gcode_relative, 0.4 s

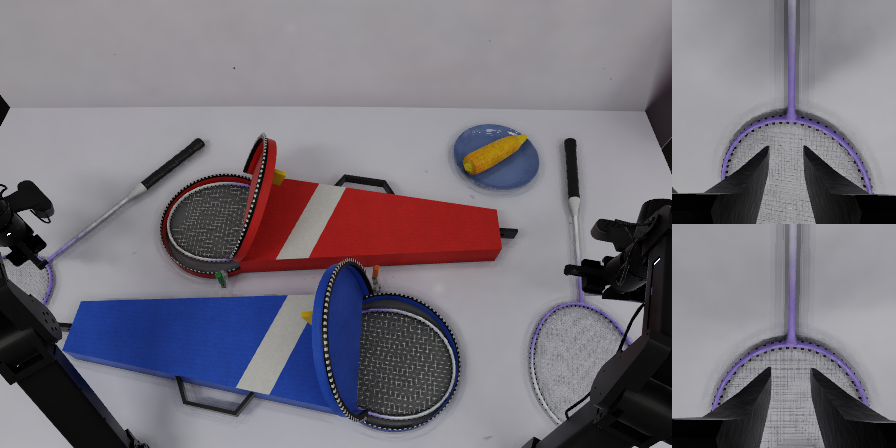R 310 -472 76, 7 -1 -100, -18 -98 0, 29. L 381 588 74, 11 17 -98, -63 -75 -20, 30. Camera -41 -2 880, 52 1 -85, 1 -100 0

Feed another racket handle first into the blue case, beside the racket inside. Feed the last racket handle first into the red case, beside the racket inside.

T1 G91 G1 X17.6 Y-3.2 Z-31.8 A0.0 B0.0 C0.0 S30.3
T2 G91 G1 X16.9 Y-10.0 Z-29.5 A0.0 B0.0 C0.0 S30.0
